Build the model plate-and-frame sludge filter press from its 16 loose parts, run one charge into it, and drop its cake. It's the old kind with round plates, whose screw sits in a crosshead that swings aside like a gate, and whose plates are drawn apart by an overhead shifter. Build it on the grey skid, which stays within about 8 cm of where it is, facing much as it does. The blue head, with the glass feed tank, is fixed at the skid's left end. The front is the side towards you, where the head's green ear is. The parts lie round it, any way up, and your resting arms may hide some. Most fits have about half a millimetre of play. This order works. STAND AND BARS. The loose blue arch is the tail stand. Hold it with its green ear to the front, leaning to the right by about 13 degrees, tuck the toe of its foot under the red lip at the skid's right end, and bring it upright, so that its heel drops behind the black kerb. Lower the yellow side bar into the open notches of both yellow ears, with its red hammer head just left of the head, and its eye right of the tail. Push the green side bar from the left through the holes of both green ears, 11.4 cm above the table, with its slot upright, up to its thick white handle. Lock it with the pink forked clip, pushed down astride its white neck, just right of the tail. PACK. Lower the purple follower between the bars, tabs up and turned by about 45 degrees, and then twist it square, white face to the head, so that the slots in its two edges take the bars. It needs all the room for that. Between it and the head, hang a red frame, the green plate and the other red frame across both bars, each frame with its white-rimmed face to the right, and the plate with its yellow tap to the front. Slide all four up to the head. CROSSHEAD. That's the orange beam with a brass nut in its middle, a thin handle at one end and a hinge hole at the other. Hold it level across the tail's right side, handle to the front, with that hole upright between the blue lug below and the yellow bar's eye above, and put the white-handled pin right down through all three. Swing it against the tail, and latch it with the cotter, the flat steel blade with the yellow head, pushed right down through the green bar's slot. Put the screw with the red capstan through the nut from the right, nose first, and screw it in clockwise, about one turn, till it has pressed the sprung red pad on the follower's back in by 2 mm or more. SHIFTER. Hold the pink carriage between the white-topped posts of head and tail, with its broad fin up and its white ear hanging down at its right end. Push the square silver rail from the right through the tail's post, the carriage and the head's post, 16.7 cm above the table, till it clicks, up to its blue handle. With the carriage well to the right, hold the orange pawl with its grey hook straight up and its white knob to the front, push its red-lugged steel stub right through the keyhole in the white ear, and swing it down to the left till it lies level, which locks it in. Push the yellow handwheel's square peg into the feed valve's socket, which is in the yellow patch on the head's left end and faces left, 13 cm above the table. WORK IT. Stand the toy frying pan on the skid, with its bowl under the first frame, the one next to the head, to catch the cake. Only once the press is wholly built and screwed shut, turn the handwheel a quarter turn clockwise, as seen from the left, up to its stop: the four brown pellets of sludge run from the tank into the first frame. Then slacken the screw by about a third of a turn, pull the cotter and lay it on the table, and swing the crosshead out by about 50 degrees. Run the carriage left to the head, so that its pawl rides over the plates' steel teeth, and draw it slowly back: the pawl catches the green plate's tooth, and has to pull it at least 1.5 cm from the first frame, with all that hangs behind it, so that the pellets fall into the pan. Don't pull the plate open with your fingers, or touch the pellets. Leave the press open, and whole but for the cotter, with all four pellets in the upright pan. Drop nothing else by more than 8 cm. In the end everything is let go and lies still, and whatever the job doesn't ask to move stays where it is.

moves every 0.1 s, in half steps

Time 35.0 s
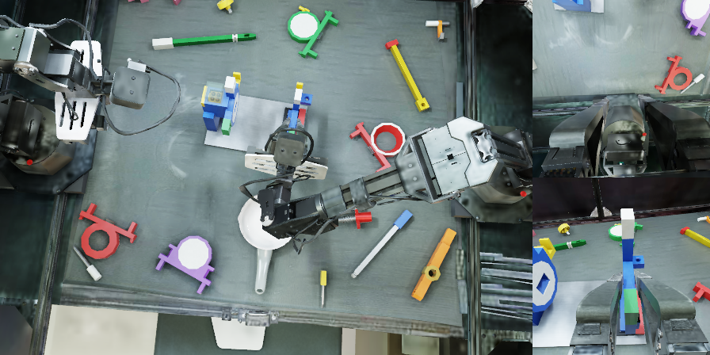C577 R515728332517526595598501482012 L435695321512599499494500400032

hold
hold
hold
hold
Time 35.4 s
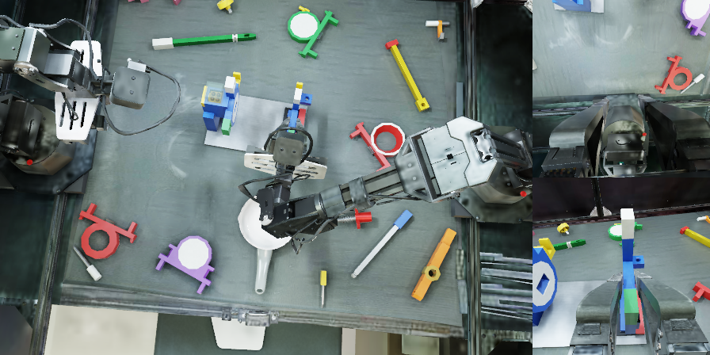C577 R514728332517526595598500482012 L435695321512599499494500400032

hold
hold
hold
R500500500500500500519
R500500500500500500519
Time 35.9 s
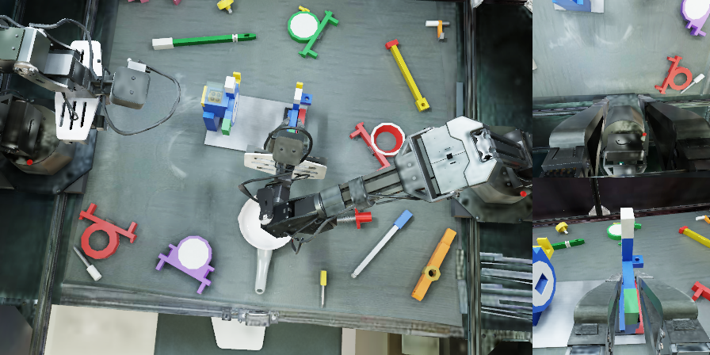C577 R515728332518527595598500481014 L435695321512599499494500400032

R498500500500498500515
hold
hold
hold
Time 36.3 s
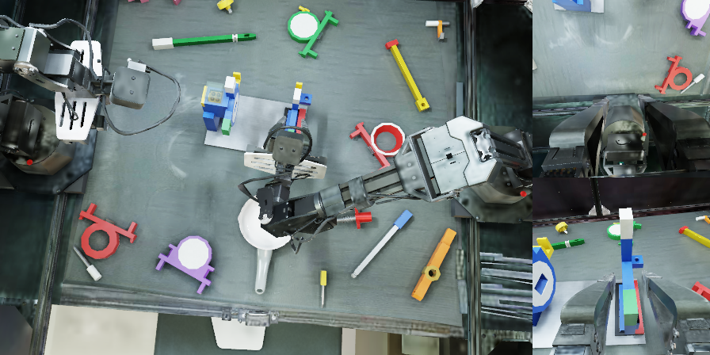C577 R515728332518527595598500481029 L435695321512599499494500400032

hold
hold
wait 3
R496494478
R493490457
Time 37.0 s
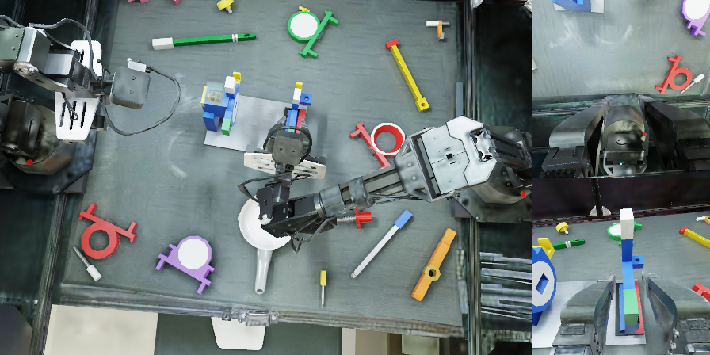C577 R514728332518527595598500482029 L435695321512599499494500400032

R484460442
R479436435
R490402463493502493500
R501376492486506488500
